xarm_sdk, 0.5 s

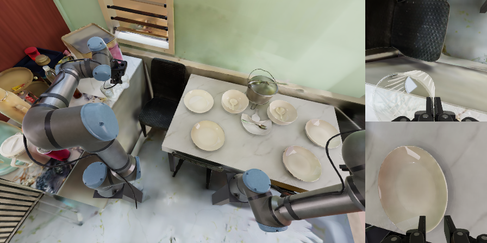R 99 -922 149, 22 48 -85, -29 -80 -53, 25. L 572 388 265, 20 -3 -98, -97 10 -20, 4. Camera -174 -13 1019, 52 -1 -85, 3 -100 3
right.set_servo_cartesian([99.2, -921.5, 149.3, -148.1, -2.0, -20.9])
right.set_gripper_position(245)
left.set_servo_cartesian([571.9, 387.8, 264.6, -168.2, -0.5, -95.8])
left.set_gripper_position(42)

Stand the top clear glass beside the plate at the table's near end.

right.set_servo_cartesian([99.4, -921.4, 149.2, -147.9, -1.9, -20.9])
right.set_gripper_position(247)
left.set_servo_cartesian([548.4, 237.5, 247.5, -168.2, -0.2, -107.3])
left.set_gripper_position(5)
